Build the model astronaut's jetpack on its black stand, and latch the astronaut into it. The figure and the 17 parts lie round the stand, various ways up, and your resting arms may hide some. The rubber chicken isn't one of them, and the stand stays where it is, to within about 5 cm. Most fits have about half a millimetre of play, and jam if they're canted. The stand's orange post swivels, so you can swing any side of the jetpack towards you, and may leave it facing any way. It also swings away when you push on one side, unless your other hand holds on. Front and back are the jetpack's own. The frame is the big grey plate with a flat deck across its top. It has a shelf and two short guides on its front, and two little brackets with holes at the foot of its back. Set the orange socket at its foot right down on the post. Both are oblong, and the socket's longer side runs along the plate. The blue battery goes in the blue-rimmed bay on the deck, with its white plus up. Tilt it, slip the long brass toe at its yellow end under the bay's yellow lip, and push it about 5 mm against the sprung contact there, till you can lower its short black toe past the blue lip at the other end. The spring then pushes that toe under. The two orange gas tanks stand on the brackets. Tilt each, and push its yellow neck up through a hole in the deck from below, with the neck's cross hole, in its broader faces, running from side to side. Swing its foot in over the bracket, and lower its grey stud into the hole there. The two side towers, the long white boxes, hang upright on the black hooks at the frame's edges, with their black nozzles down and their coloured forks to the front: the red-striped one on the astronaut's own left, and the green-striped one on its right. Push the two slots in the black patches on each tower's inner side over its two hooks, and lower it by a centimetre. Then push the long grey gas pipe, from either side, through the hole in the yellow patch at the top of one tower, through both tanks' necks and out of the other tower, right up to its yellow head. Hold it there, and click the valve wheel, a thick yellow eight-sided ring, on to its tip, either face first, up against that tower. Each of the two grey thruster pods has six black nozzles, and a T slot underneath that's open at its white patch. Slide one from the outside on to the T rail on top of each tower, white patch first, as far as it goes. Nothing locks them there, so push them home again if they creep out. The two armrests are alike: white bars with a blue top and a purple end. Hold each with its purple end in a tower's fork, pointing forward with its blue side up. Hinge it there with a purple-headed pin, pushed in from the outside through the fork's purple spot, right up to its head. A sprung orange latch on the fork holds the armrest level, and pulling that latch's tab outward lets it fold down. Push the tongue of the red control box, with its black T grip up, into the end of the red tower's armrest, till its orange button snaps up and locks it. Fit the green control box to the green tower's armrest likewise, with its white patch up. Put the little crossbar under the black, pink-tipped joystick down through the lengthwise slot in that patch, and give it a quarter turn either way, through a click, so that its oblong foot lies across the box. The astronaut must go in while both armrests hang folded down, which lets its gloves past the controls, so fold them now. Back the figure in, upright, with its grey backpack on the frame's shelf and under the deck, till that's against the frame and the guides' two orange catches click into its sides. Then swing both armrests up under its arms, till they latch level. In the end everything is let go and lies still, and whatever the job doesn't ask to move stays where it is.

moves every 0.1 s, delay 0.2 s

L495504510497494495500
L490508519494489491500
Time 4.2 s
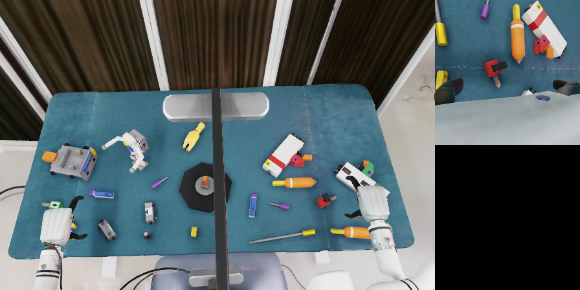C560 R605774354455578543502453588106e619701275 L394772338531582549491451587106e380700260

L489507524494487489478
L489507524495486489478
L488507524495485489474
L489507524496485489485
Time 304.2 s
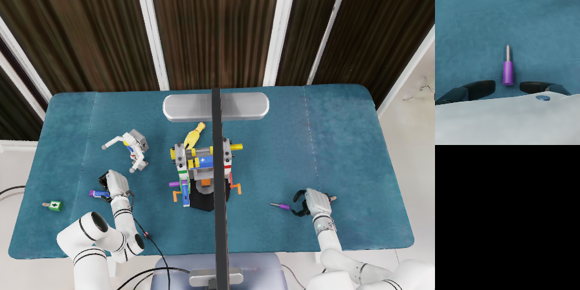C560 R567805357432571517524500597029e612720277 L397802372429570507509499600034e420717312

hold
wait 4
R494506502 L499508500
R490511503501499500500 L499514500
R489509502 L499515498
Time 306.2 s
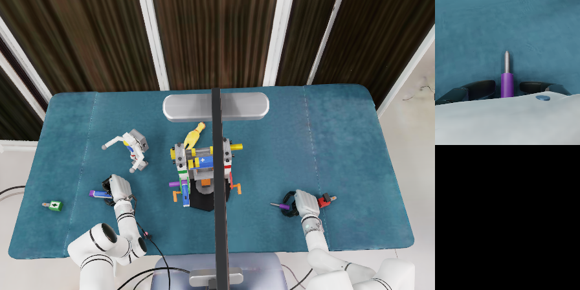C560 R560812360431570518525500597022e606729279 L397812372429570507509499600027e424726307

R499501499500500500493 L499501500500499499487
R499501499500499500493 L499501499499500500487
hold
hold
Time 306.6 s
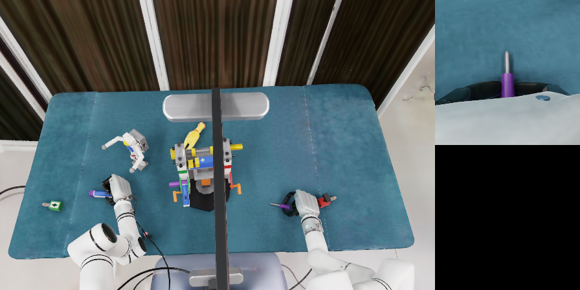C560 R560813360431571518525500597014e606729279 L397812372429570507509500600019e423726307

hold
hold
R501489500 L500490500
R501478500 L500479500
R494461505499495504493 L502464498495504499490
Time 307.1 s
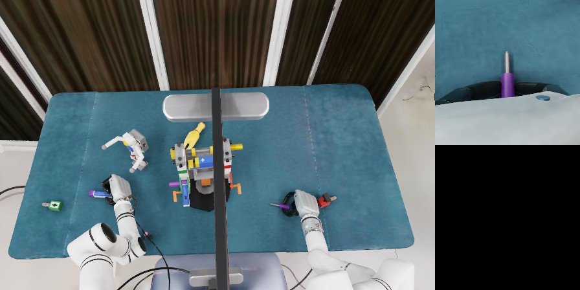C560 R559812359431571517524500597014e607727280 L397812372429570506509501600019e422724308

R488450509498489506493 L503456494490509499490
R484455515498488505493 L504461493490510499490
R480468516497490504493 L506471492491509499490
R477473516496490504493 L509478489491509499490
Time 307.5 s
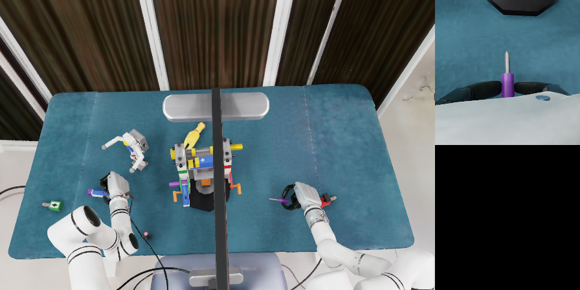C560 R556797361427568508514503599014e612715283 L399800369432573504517511598019e416708313

R484481512498493502493 L505484495496506500490
R484482513498495501493 L506486495496505499490
R478480514495494501493 L511486491493507498490
R473475518495492500493 L513483491493509498490
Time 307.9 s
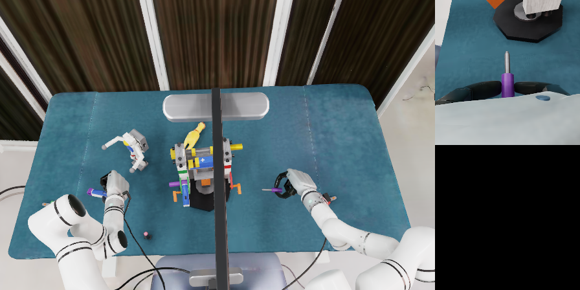C560 R549788366424565497503508600014e612704293 L402793364434575502527521594019e412694314

R482484512497494500493 L507487496496506499490
R480486509496496499493 L509489495496506499490
R474485508494496498493 L514488492495509498490
R466479512495494497493 L517486490494511498490
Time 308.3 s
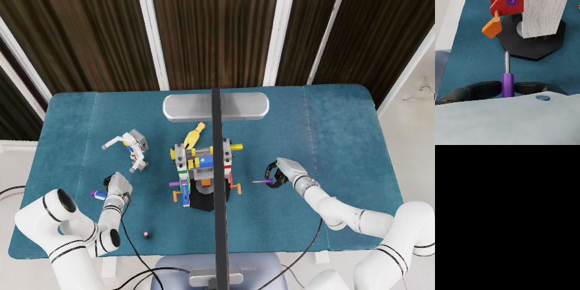C560 R541781371425565486495515599014e607692304 L406789361436577501536528589019e411684313

R478487507496496498493 L509489495497506499490
R480492503496497498493 L515487494497509498490
R478496500495497496493 L524485489495514497490
R480495501497497498493 L519487492497511498490
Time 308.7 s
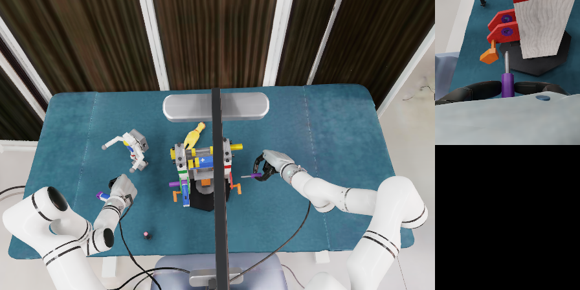C560 R531776374429567478490522597014e597681314 L412786357439580503547533582019e409676311

R491497501 L518487494499510499490
L526486491499514498490
L523488492499512498490
L523488494500512497490
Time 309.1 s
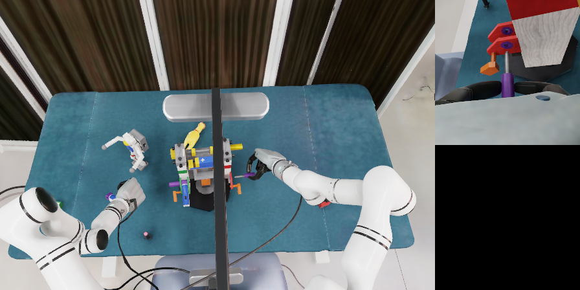C560 R526775374431568473488526596014e590676318 L421781352443582509562535570019e408669307

L528487493500516496490
L520490495501511497490
L517491497503511497490
L525489495504515495490
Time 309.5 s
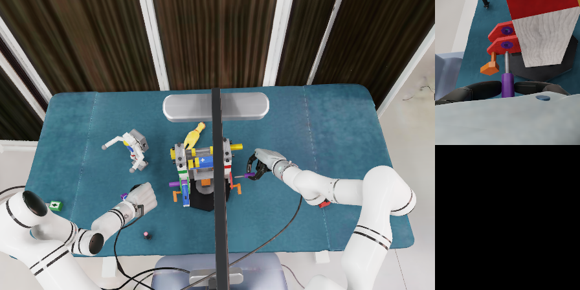C560 R526775374431568473488526596014e590676318 L432777349450585518575533557019e405665304

L529488495506517495490
L528489495508516495490
L528490496511514494490
L529491496513513493490
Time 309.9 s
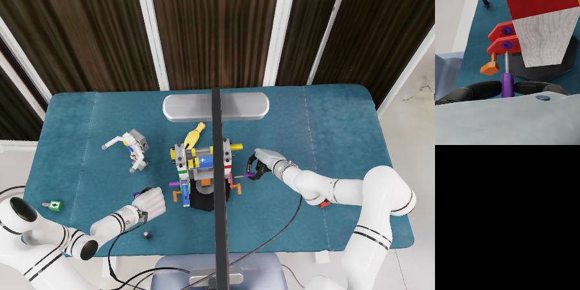C560 R526775374431568473488526596014e590676318 L442773347460586532587525542019e401665300

L528492495514510493490
L527493496516508494490
L531493495514507494490
L536492495513506493490
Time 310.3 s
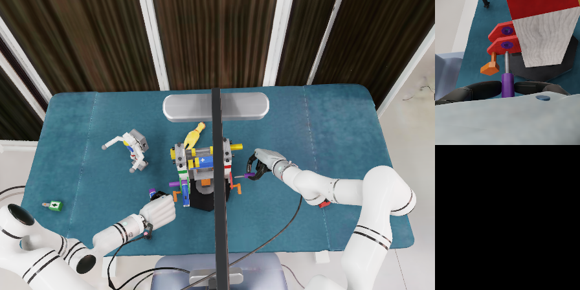C560 R526775374431568473488526596014e590676318 L452770346473579555595513529019e397674300

L525493498508504495490
L526494498502504495490
L531491501502505496490
L539489500503507495490
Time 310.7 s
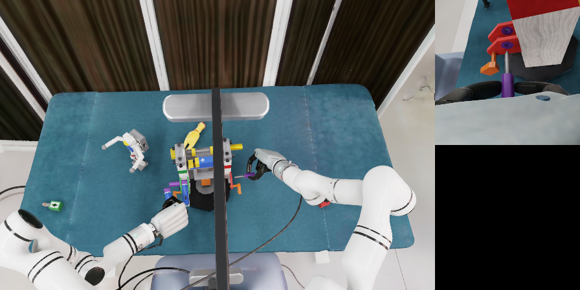C560 R526775374431568473488526596014e590676318 L463768344482572567597503523019e396685302

L525494499501504496490
L525494501501503497490
L531494503502504498490
L540491501502506497490
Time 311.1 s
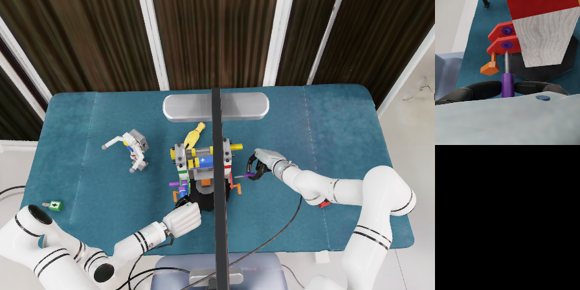C560 R526775374431568473488526596014e590676318 L474765345490571569599498517019e400687305

L525494500501503498490
L525495503
L532496505501501500490
L542493503501503499490
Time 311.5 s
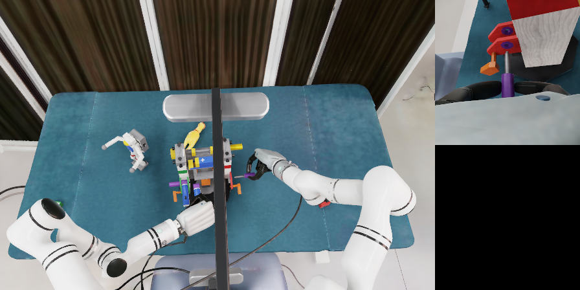C560 R526775374431568473488526596014e590676318 L485763346494570571599496512019e405690310

L526495502
L523499504500500501490
L524503508500499503490
L529500507
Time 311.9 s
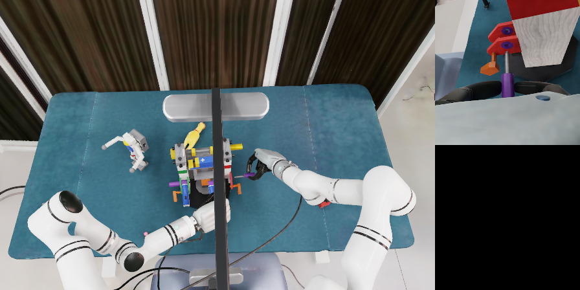C560 R526775374431568473488526596014e590676318 L496762347494570571599497511019e414691315

L523500506500500501490
L518500505
L513502505
L508504505
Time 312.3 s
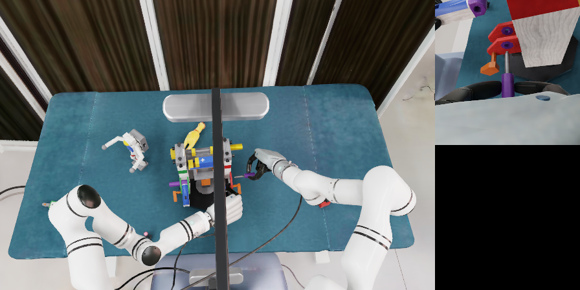C560 R526775374431568473488526596014e590676318 L505764350492571570599500512019e422692319

L506505505
L506504505
L506503505
L506502504
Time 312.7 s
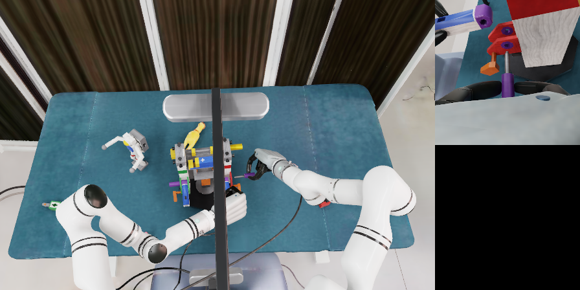C560 R526775374431568473488526596014e590676318 L507766352491571570599500512019e425693320

L506502504500500500490
L504500503
L503498502
L502498501
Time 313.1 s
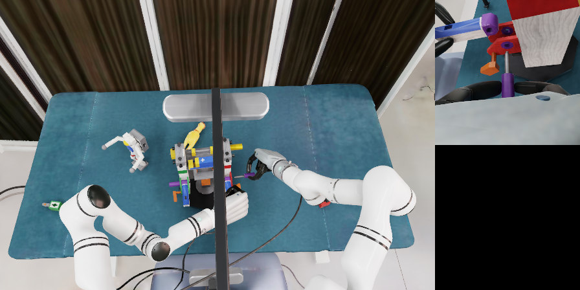C560 R526775374431568473488526596014e590676318 L509768353491571570599501512019e426694320

L502498501
L502498501
L501498501
L501498501
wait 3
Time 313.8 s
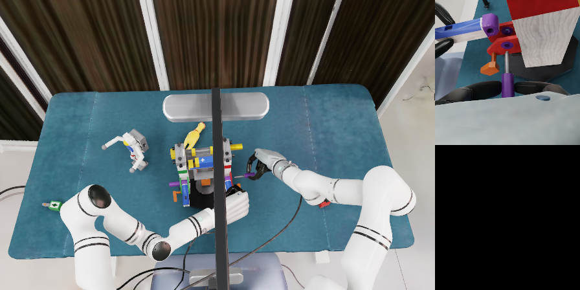C560 R526775374431568473488526596014e590676318 L509768354491571570599501512019e427694320

hold
L501500502502501500490
L501501505504502499490
L499502503503501499490
L497504501
L498502499
L498502500
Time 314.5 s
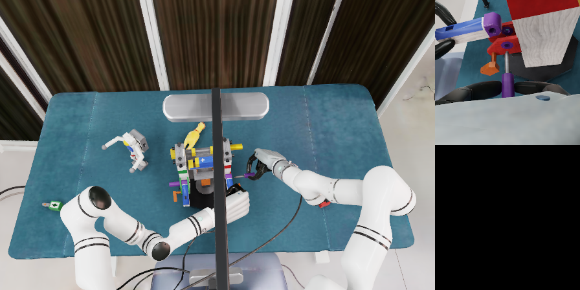C560 R526775374431568473488526596014e590676318 L510767355494568573600499510019e426696320

L498502500
L498502500
L498502500
L499501500
hold
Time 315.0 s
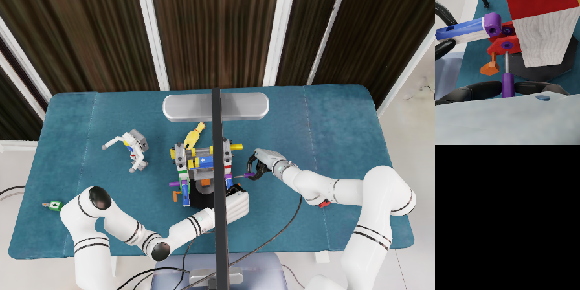C560 R526775374431568473488526596014e590676318 L510767355493568573599499510019e426696320

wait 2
L500501500
L499502500500501500490
L500503500
L501503501
L499502502
L498503500
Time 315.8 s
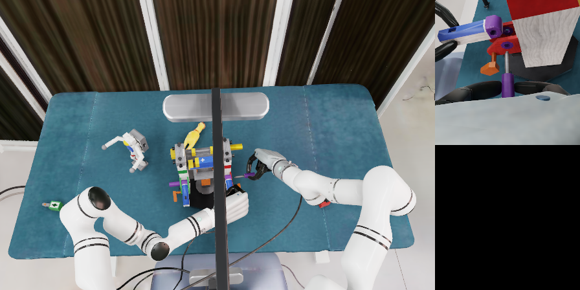C560 R526775374431568473488526596014e590676318 L509768355494568573600499509019e426697320

L498504501
L500504501
L501502500
hold
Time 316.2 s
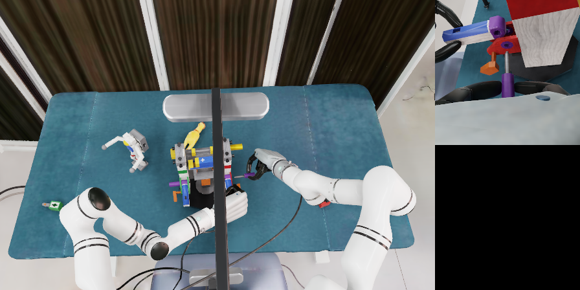C560 R526775374431568473488526596014e590676318 L509769356494568573600499509019e426697320

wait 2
L501503502
L501506504
L500505503
L499505502
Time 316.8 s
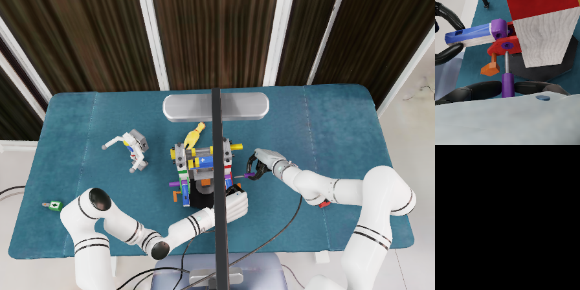C560 R526775374431568473488526596014e590676318 L509770356494568573600499509019e426698320

L499505502
L498506502
L499505501
L500506500
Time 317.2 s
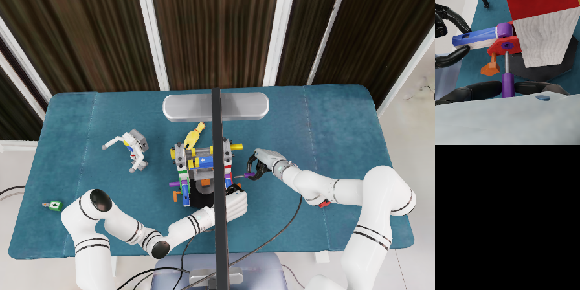C560 R526775374431568473488526596014e590676318 L509772357494568573600499509019e426699319

L501504500
L500501500
hold
hold
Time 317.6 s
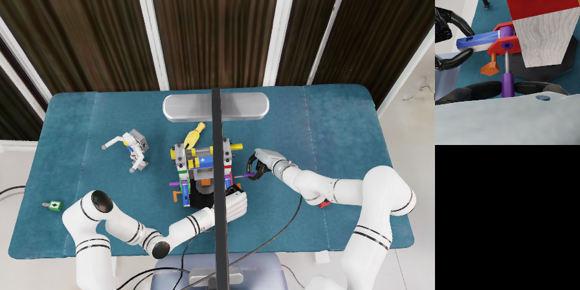C560 R526775374431568473488526596014e590676318 L509774358494568573600499509019e426701319

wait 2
R497500500
R494499500
R494500500
R498501499
hold
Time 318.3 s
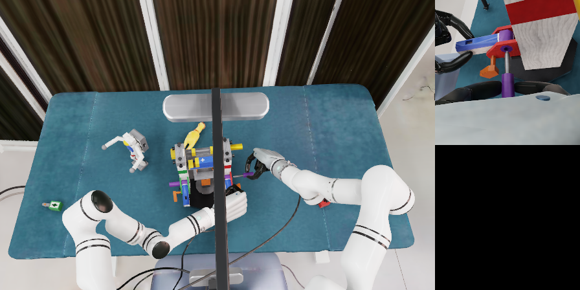C560 R524774374431568473488525596014e589676319 L509774358494568573600499509019e426701319

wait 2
R500502500500501499493
R499502499
R496501499
R496500499
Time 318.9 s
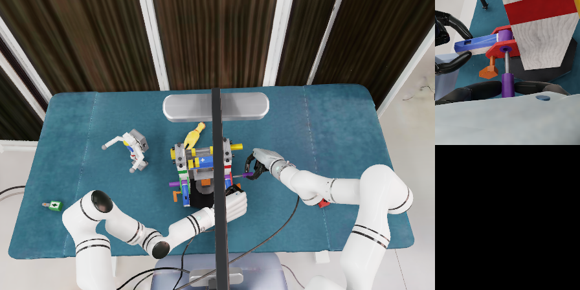C560 R524775374432568474489525596014e589676319 L509774358494568573600499509019e426701319

R496500499
R497500499
R497500499
R496500499
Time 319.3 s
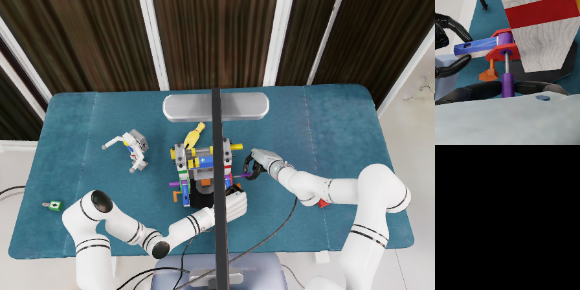C560 R523775374432568474489525596014e588676320 L509774358494568573600499509019e426701319

R495499499
R495499498
R495499498
R496500499
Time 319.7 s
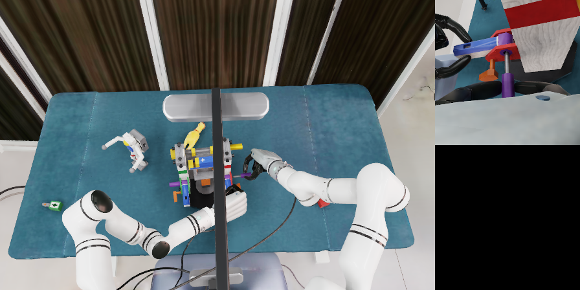C560 R523775374432568475490526596014e587676320 L509774358494568573600499509019e426701319

R498500500
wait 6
R499499500 L500500500498500500490
R499499501 L500499500496500500490
R498499501 L500499500
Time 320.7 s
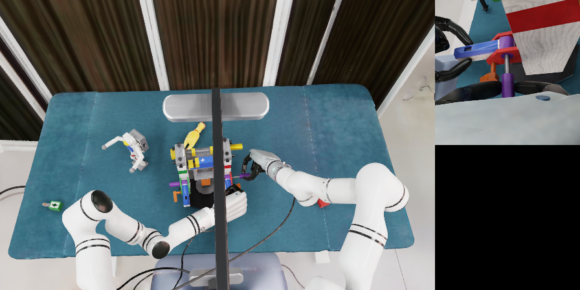C560 R522775373432568474489526596014e587676320 L509774358494569573600499509019e426700319

R498500500 L501499499
R498500500 L501499499498500500490
L501499500495500499490
R499499500 L500499501497501500490
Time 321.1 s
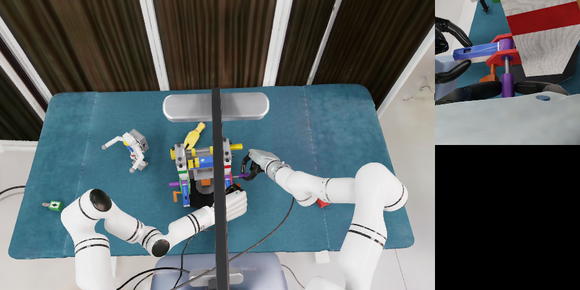C560 R521774373432568474489526596014e586676320 L509774357494571571600499509019e426699320

R498499500 L500500501
R497499499 L500501501503500500490
R497499499 L500502500505500500490
R497500499 L500502499504500500490
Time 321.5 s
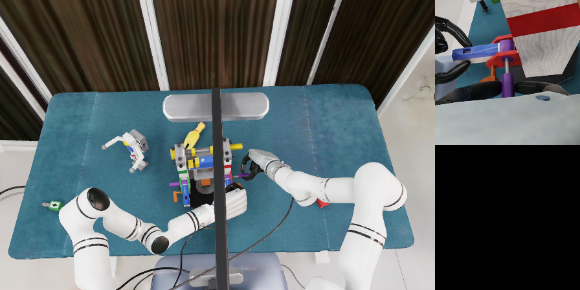C560 R521774373432568474489525596014e586676321 L509773358495572569600499509019e425698320

R497500499 L500502499503500500490
R497500499 L501501499499500500490
R497500499 L501499499496500500490
R498499499 L500499500497500500490
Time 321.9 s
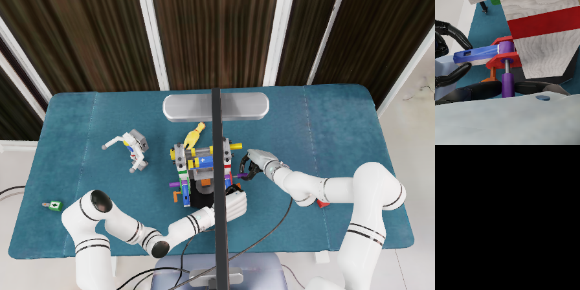C560 R520774373432568474489525596014e585676321 L509774358494569572600499509019e426700319

hold
hold
hold
R497498500499499500493
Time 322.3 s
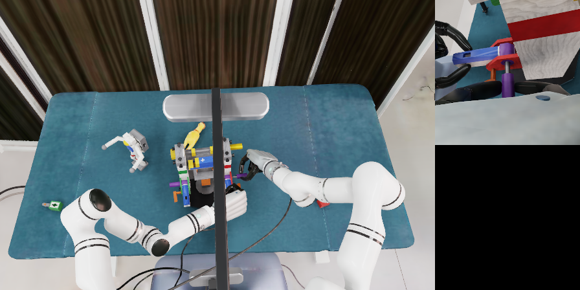C560 R519774373432568474489526596014e585676321 L509774358494571571600499509019e426699320

R494497499499498501493 L500500501
R491498498 L500500500
R489501497
R488501498 L501500500498500500490
R489501500 L500499500496500500490
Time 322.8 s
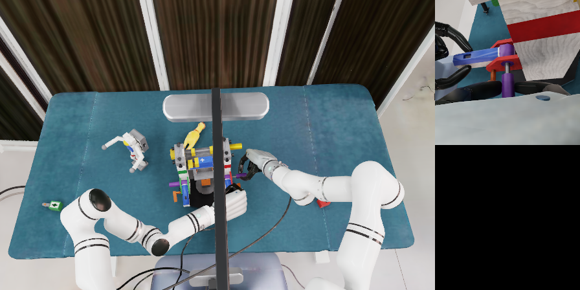C560 R518774373432568473488526596014e584675321 L509774358494571570600499509019e426698320

R489499500 L500499501
R487497499 L500500501
R488497498
R491497497 L500501499502501500490
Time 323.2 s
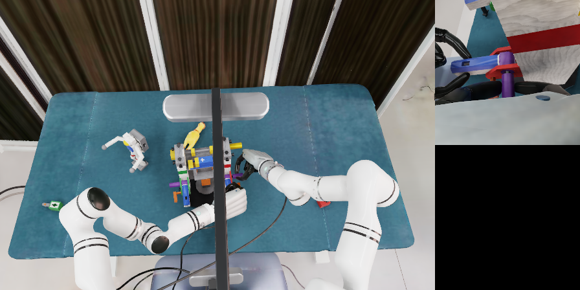C560 R516774373432568473489526596014e582676322 L509773358494573568600499509019e425697320

R493497495 L501502499505501500490
R493498494 L501502498505500500490
R493500495 L501501498503500500490
R492500497 L501500499499500500490
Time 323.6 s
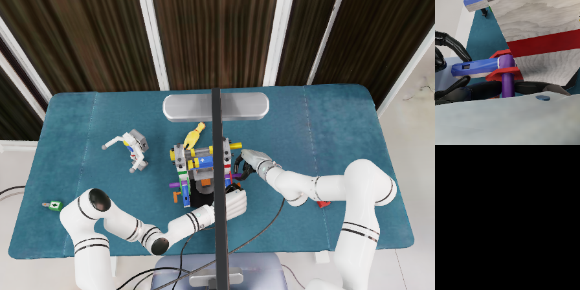C560 R515774373432569474489526596014e581675323 L509774358494570571600499509019e426698320

R492501499 L500499499497500500490
R495500499
R498499498 L501500499
R501499498
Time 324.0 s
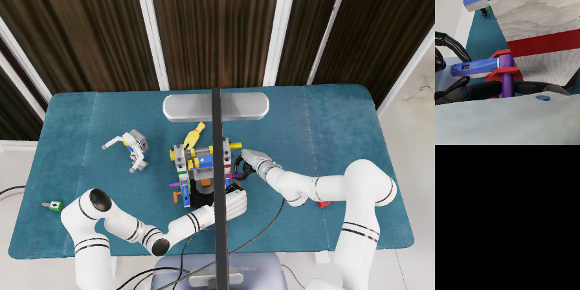C560 R515774373432568474489526596014e581676323 L509774358494570571600499509019e426699320

R501499499
hold
hold
hold
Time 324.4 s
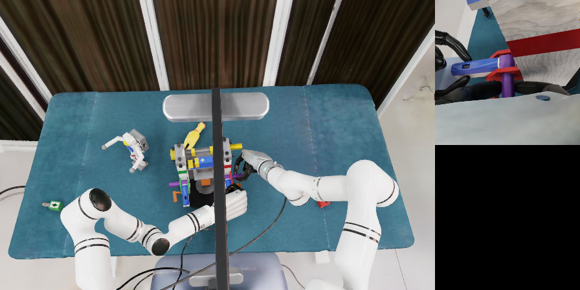C560 R515774372432568472488526596014e582676322 L509774358494571570600499509019e426698320

hold
L500500500500500500533
L500500500500500500533
L500500501500500500521
L500499501500500499506
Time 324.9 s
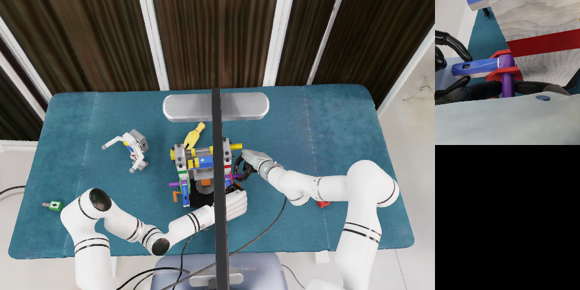C560 R515774372432568472487526596014e582676322 L509774358494571570600499509028e426698320

hold
hold
hold
L500492493
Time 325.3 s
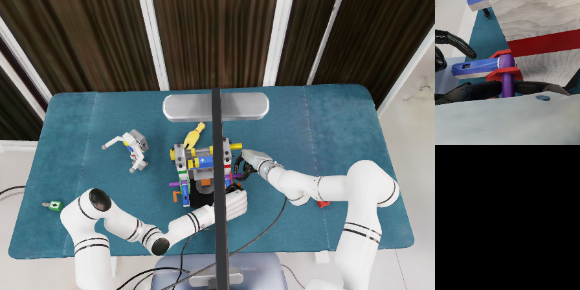C560 R515774373432567472487526596014e582676322 L509774358495571570600499508038e426698320

L502484485501500501500
R500500500500500500535 L503481481
R500500500500500500535 L503480481
R505495502500500500521 L489481483500501498500
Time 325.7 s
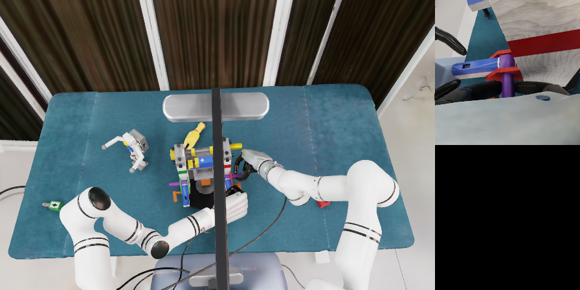C560 R515774372432567472487526596015e583676322 L509770354494570571600500509038e425696320

R513491504500501499505 L478481484500502497500
R516490506 L471485488500501498500
R515491505 L468491498
R513491505 L464497505499498500500
